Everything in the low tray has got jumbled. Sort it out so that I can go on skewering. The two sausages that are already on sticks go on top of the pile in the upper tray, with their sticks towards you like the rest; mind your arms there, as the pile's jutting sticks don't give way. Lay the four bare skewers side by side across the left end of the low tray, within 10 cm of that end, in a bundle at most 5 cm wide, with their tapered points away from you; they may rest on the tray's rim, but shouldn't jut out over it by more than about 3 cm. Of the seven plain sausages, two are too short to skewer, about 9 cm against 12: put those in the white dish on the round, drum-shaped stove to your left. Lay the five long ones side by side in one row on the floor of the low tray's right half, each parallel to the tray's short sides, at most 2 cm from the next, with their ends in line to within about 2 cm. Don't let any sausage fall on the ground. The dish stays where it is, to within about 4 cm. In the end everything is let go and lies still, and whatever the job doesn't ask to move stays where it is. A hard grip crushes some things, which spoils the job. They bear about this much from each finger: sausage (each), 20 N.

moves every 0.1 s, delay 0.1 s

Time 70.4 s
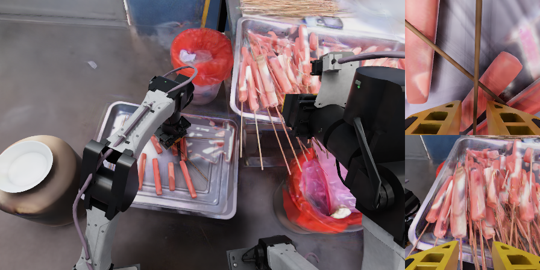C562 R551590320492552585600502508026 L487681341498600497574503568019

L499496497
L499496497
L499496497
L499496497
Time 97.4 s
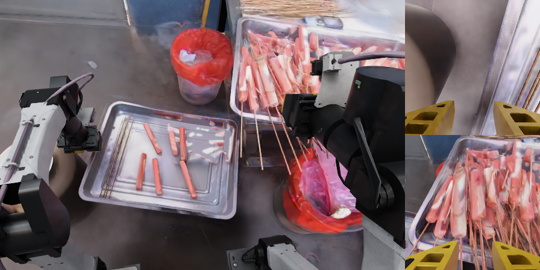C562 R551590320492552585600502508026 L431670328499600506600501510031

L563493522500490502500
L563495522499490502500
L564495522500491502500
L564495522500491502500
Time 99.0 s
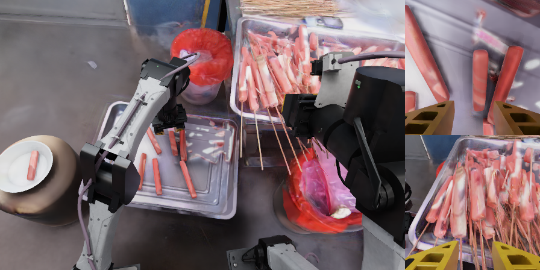C562 R551590320492552585600502508026 L485670345500600501597500523031

L502499500
hold
hold
hold
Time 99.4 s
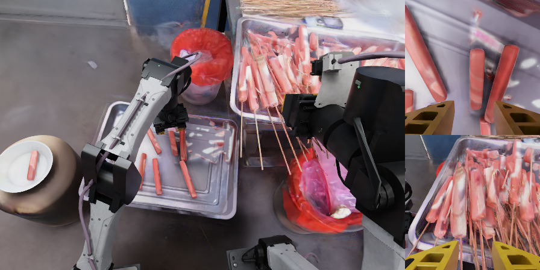C562 R551590320492552585600502508026 L486669345500600501597500523031

hold
L499504500
L499509500
L499521498
L498528496
L498525494
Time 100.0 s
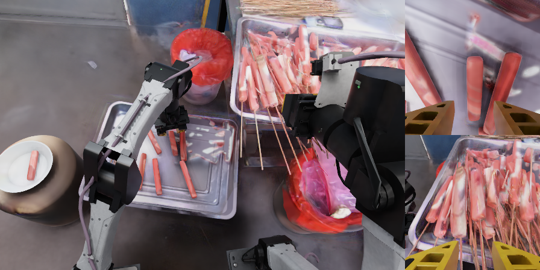C562 R551590320492552585600502508026 L486673346500600501597500523031

L498517494
L498507496
L498501496
L498501496
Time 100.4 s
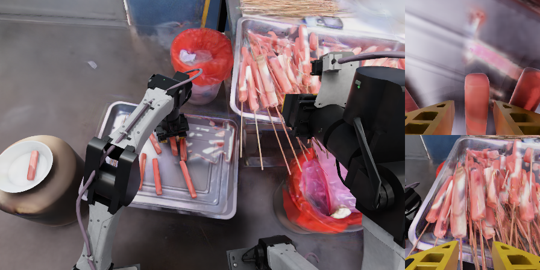C562 R551590320492552585600502508026 L486684346499600500597501523031

L498502495
L498502495
L498502495
L498502495
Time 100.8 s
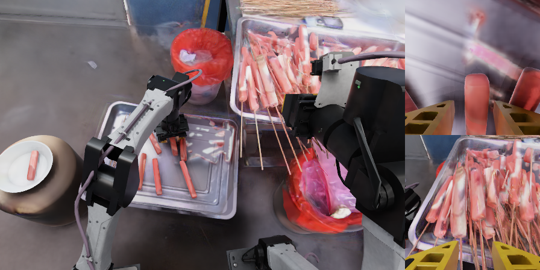C562 R551590320492552585600502508026 L486684346500600501597500523031

L498502495
L498501496
L498501496
L498501496
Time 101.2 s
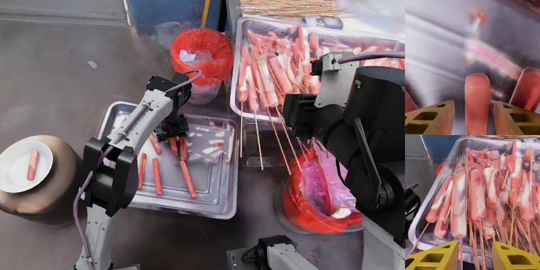C562 R551590320492552585600502508026 L486684346500600501597500523031

L499501496
L500501498
hold
L501498500
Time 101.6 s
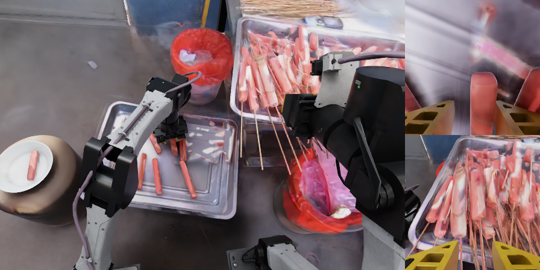C562 R551590320492552585600502508026 L485685345498600500597501523031

L502498500
L501498500
L501498500
L501498500
L501498500
L501498500
L501498500
L501498500
L501498500
L501498500
L501498501
L501498500
L501498500
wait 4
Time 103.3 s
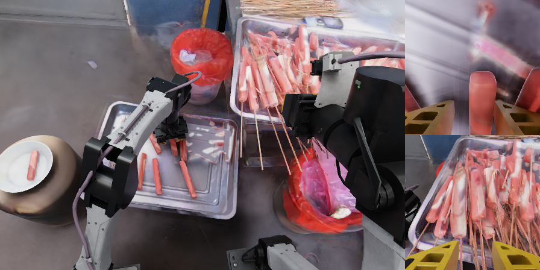C562 R551590320492552585600502508026 L485685345499600500597501523031

L500499501501501500484
L500499501501501500484
L499495501501500501492
L497493502
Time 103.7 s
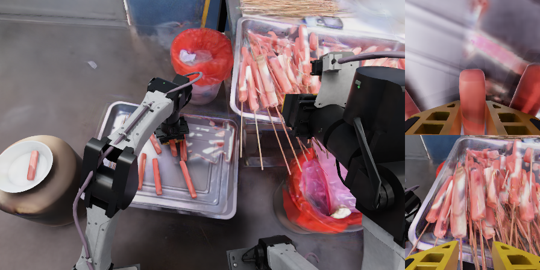C562 R551590320492552585600502508026 L486684344500600500597500522017

L497484503
L498475504
L500468508503499500500
L500468509504499499500
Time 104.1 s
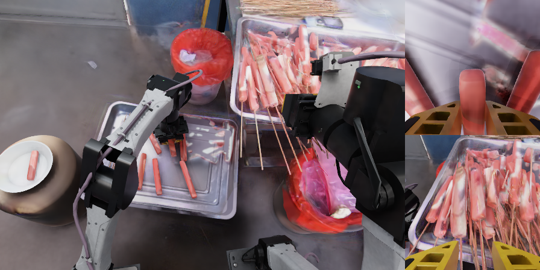C562 R551590320492552585600502508026 L486680343499600498597502522017

L500477509503499500500
L499487507
L499496508
L499504507
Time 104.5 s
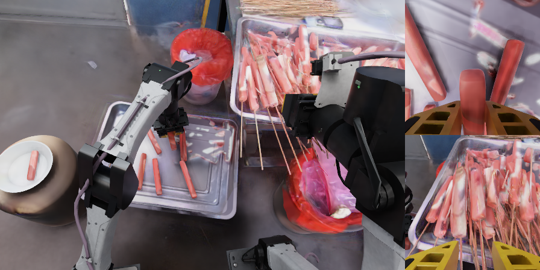C562 R551590320492552585600502508026 L486670343500600501597500522017

L499507506
L498508505
L498509506
L498509506
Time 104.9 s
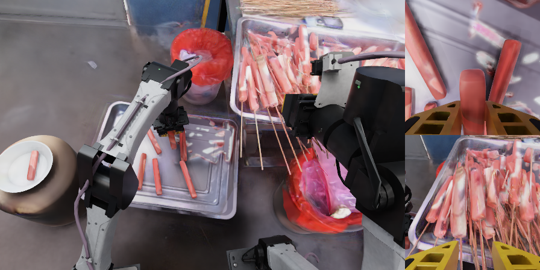C562 R551590320492552585600502508026 L486670344500600502597499522017

L498509505
L498507503
L498503502
L498500502
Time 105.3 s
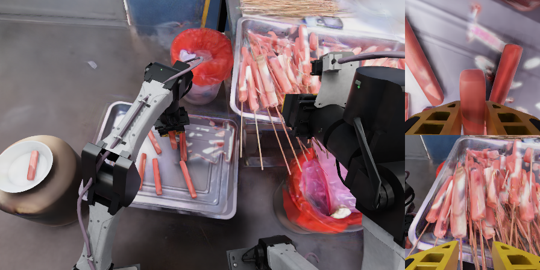C562 R551590320492552585600502508026 L486672344500600500597500522017

L498499501
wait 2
L491500499
L484500497
L465499491500501501500
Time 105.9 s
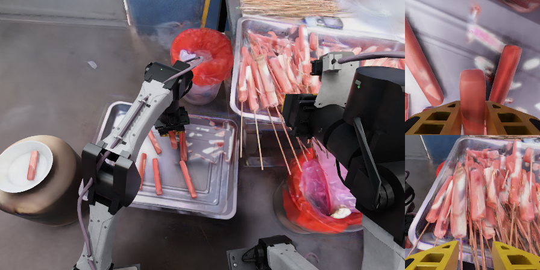C562 R551590320492552585600502508026 L486673344499600500597501523017

L448493489502502501500
L432482486505503501500
L426478485507505501500
L424482482506507502500
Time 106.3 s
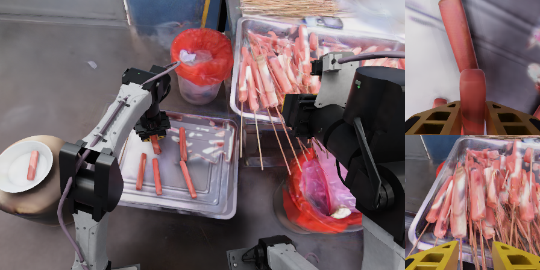C562 R551590320492552585600502508026 L469675341498600498597502525017

L425487481504508502500
L425491481503509503500
L426492481503509503500
L427491480504509503500
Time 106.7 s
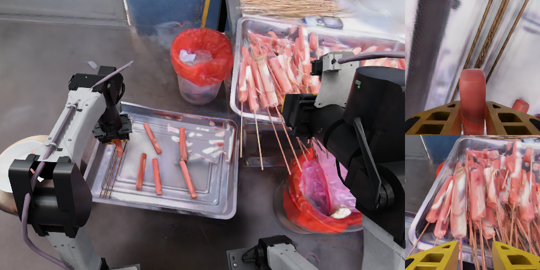C562 R551590320492552585600502508026 L444672336497600501597503524017

L427490480504510502500
L428490480504510502500
L427493479503510503500
L429494479503510503500
